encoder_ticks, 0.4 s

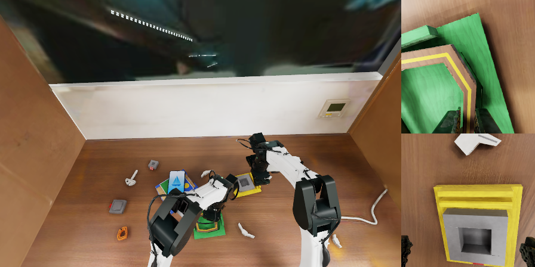R joints 12 120 98 -58 2 92, 437 -159 90, 18 1 -98, -97 -17 -18, 87. L joints -41 116 78 -60 -11 -117, 275 62 31, 1 23 -97, 97 -23 -5, 8. Camera -49 68 882, 69 2 -72, 0 -100 -3
2181,3414,3168,1393,2068,3098,87,1586,3374,2935,1365,1926,718,8

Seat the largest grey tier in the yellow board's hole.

2169,3404,3148,1396,2045,3089,88,1582,3359,2939,1369,1929,712,0
